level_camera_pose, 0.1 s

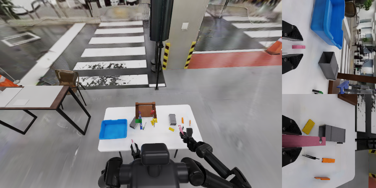R 403 1208 476, -1 70 71, 100 0 2, 26. L -124 1327 398, -32 25 91, 94 0 33, 27. Camera 1376, -2 76 65, 100 3 0
R601802369499570571600500502026 L469832350468525591594500533027

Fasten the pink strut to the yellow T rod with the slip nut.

R601802369499570571600499502000 L469832350467525591594500534028
